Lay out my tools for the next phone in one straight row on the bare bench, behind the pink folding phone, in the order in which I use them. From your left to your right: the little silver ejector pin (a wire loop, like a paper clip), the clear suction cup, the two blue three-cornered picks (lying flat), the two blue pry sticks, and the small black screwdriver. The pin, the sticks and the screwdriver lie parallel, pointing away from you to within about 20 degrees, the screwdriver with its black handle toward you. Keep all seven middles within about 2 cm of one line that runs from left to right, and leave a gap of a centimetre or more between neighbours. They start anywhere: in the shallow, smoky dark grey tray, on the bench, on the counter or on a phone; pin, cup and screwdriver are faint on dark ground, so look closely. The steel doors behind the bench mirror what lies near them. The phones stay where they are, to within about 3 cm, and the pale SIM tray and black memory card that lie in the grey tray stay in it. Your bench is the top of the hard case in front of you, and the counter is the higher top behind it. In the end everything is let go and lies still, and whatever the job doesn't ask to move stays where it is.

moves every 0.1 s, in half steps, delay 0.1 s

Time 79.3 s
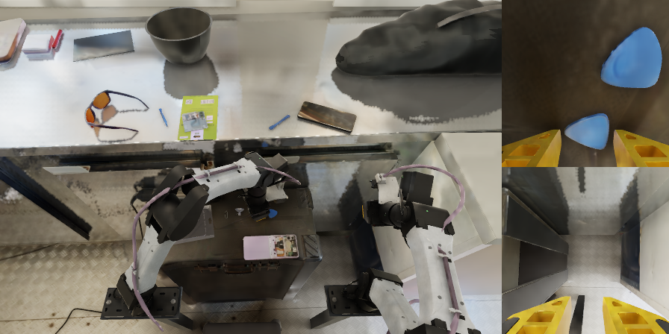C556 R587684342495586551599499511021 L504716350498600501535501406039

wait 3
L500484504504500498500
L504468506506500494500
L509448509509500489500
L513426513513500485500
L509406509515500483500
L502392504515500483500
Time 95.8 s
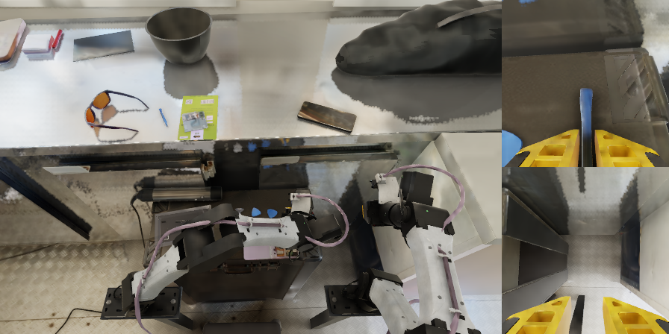C556 R587684342495586551599499511021 L536711354498562578600505499009

L510520501506498502492
L510518501506498502492
L508516501506498504492
L508510501506498502492
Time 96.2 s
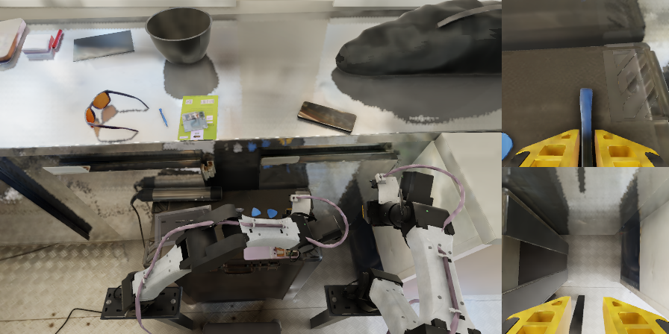C556 R587684342495586551599499511021 L536714354498562578600504500009

L510506501506498502492
L510504501506498502492
L510504501506498502492
L508504501506498502492
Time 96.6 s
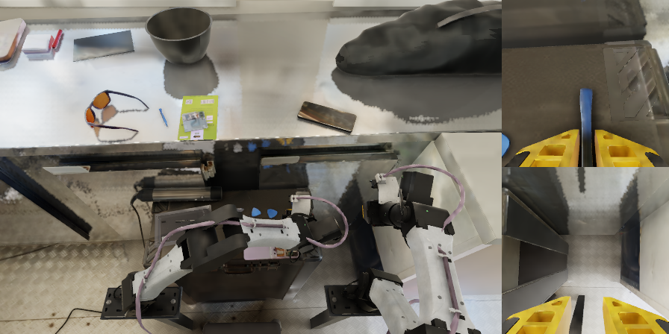C556 R587684342495586551599499511021 L537714354498562578600504500009

L504504500
hold
hold
hold
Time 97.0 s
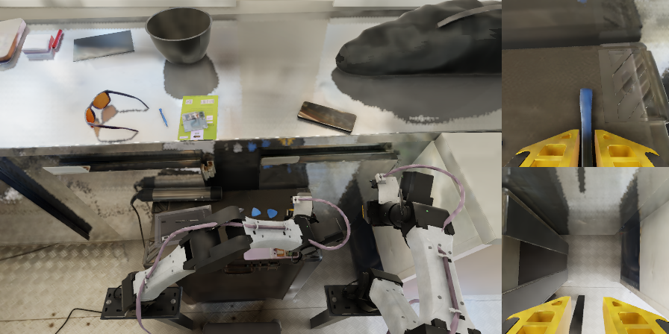C556 R587684342495586551599499511021 L538714354497560580600504501009

hold
hold
L498502498500500502514
L500502498500500502513
L500502500500500500510
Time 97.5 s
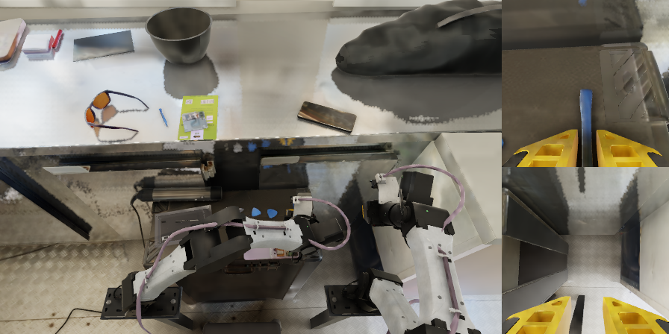C556 R587684342495586551599499511021 L537714354496560580600505501016

hold
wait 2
L504486500500502496500
L506470502502502494500
L508448503505502490500
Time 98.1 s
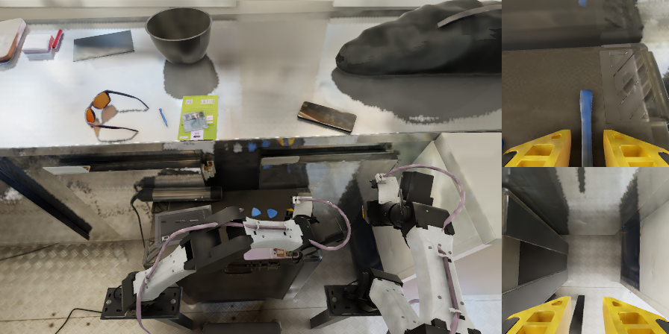C556 R587684342495586551599499511021 L537714354496559580600505501021

L511428507507502485500
L506408506507502487500
L500392504507500487500
L474406496503510492500
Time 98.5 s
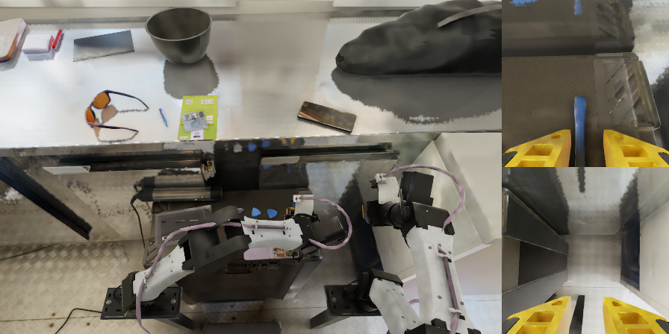C556 R587684342495586551599499511021 L539711354498559581600502501021

L451426489502518494500
L422450481498526500500
L412470478492532507500
L418480478491534511500
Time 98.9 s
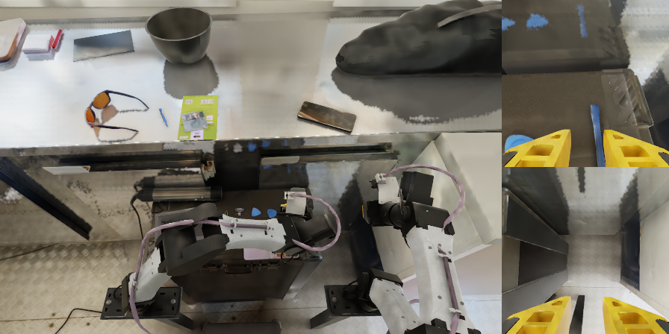C556 R587684342495586551599499511021 L532702351508557582600496493021

L417482482491534511500
L417484482491536511500
L412486478489538511500
L414486476489540509500
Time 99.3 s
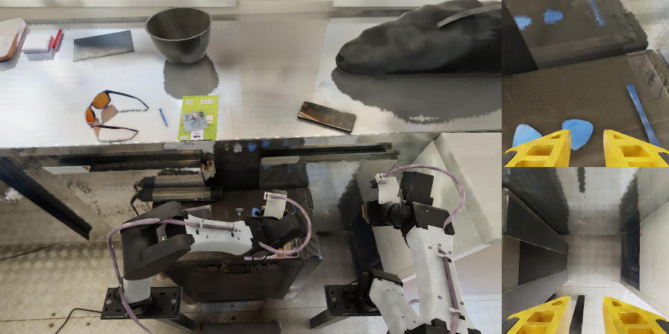C556 R587684342495586551599499511021 L518701348518560578598499478021

L416488474491540509500
L420490472490542507500
L420494470491542509500
L420494468490542507500
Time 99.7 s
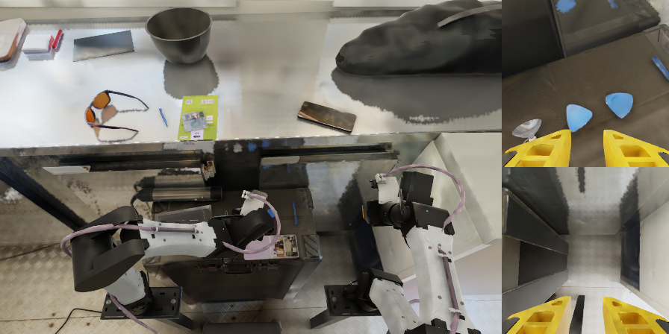C556 R587684342495586551599499511021 L504699344527565571593501463021

L421494465490544507500
L423496465490544507500
L423500461491546509500
L425504459490548507500
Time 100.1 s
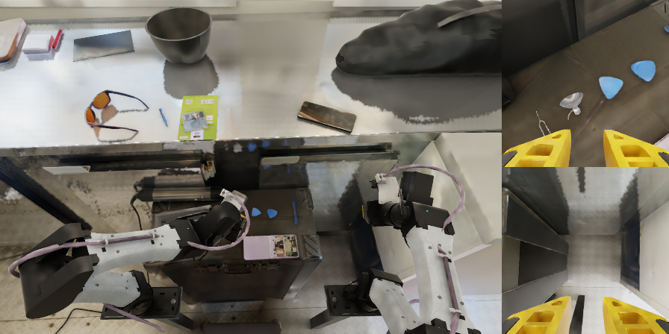C556 R587684342495586551599499511021 L489698341535569563586502449021

L427504457492548507500
L429502457492550505500
L433502455492552505500
L437502454494552502500
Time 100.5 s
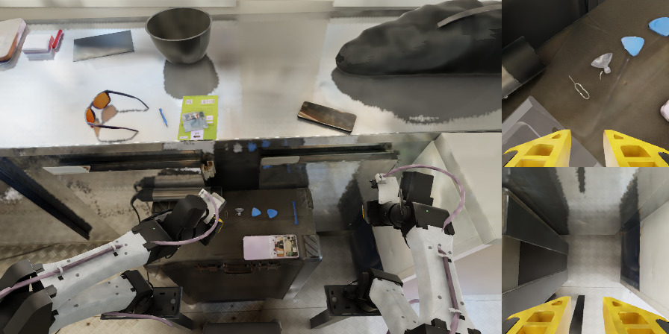C556 R587684342495586551599499511021 L473698337540575554578504437021

L440500452496554502500
L440500452498556500500
L447496456500556498500
L461486465506556494500
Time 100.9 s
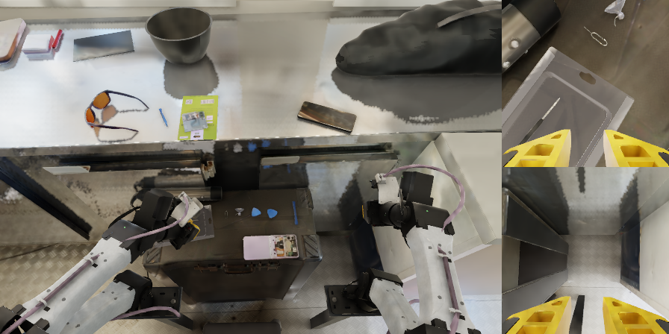C556 R587684342495586551599499511021 L457700331542582540568501427021

L476474476511554491500
L485464489519548489500
L498468496519538489500
L500472498517532491500
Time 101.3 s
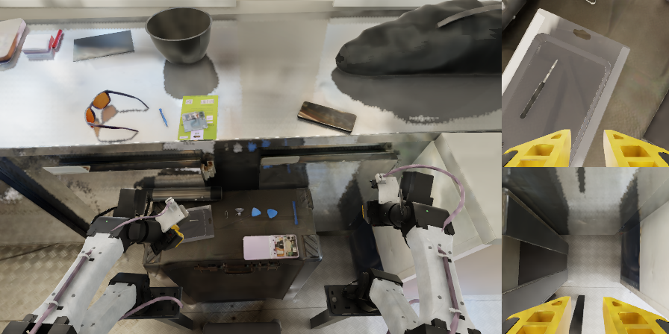C556 R587684342495586551599499511021 L448701326547584529555498417021

L500472498515526491500
L496474500513522491500
L496476500513520491500
L498476502513518491500
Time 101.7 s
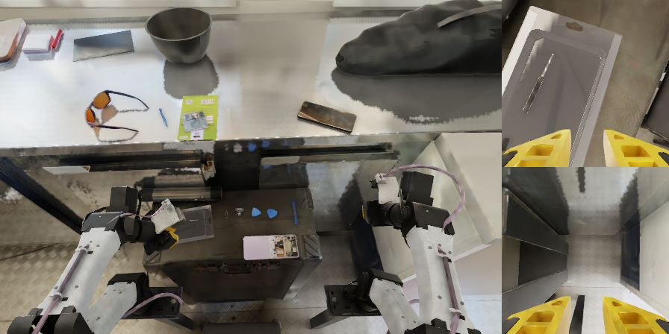C556 R587684342495586551599499511021 L446700325549583525547499412021

L498478502513516491500
L496478502513516491500
L500478504511514491500
L504478506513512491500
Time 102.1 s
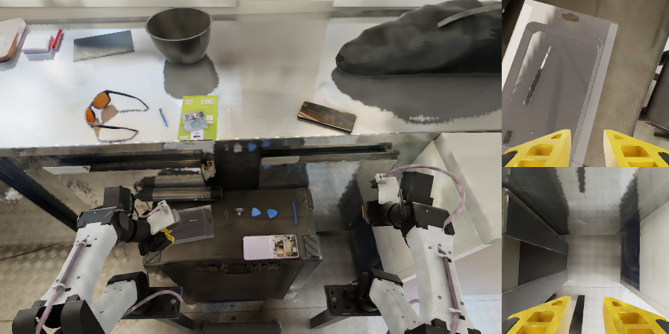C556 R587684342495586551599499511021 L443700324550584522543499410021

L511478507513508491500
L510478505511506489500
L512480505509504489500
L513480507509502489500
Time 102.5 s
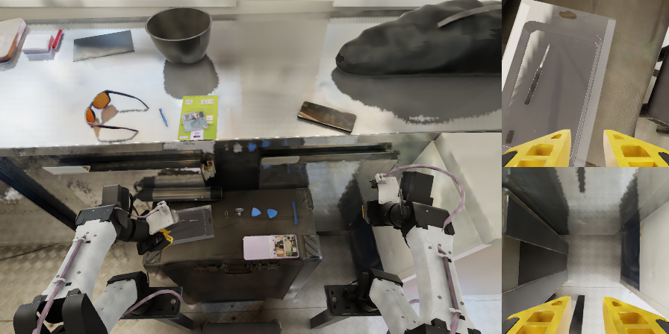C556 R587684342495586551599499511021 L442700324550584522540500408021

L510482505507502491500
L506486506506500494500
L504492504
hold
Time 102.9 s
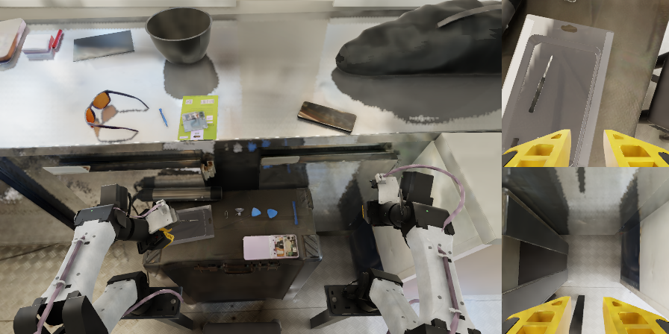C556 R587684342495586551599499511021 L444698324554581524539501408021

hold
hold
hold
L506518524502500500500
L513534547504500500500
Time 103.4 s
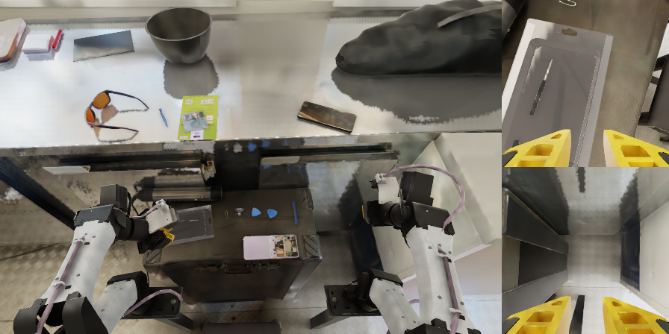C556 R587684342495586551599499511021 L444697326554580526539503408021

L520550557502498498500
L518552527490496495500
L517558517486494495500
L518554525492496497500
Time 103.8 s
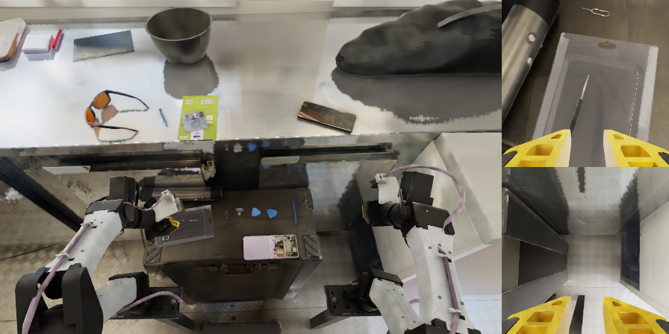C556 R587684342495586551599499511021 L445701337554578532539510408021

L520556525490498497500
L517554513488496497500
L515548507488496497500
L512538495490498499500
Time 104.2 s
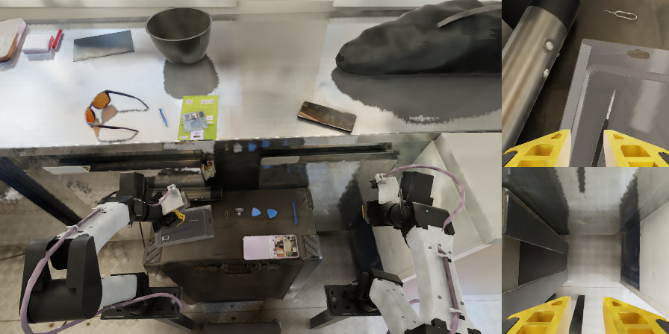C556 R587684342495586551599499511021 L448706345556576534539511409021

L507540481484498501500
L504538474484498503500
L502542472482498503500
L500542472482500505500
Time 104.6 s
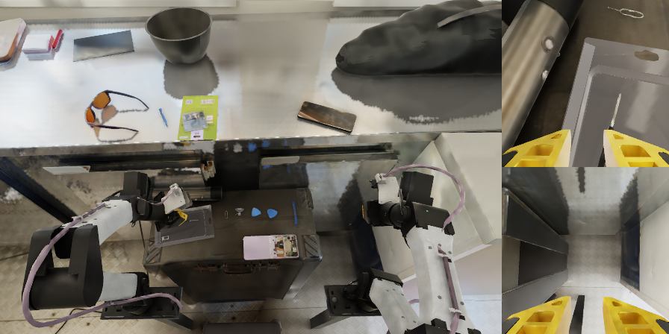C556 R587684342495586551599499511021 L449709346556577532540508409021

L498544472482500507500
L496542474484500507500
L496538474484500507500
L496534476488500507500
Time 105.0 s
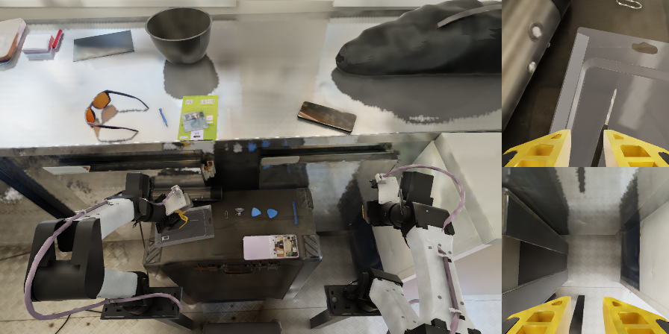C556 R587684342495586551599499511021 L449712345556578528540504408021

L496528478490500507500
L496526478490500507500
L497524480490500507500
L497524480490500507500
L499524480492500507500
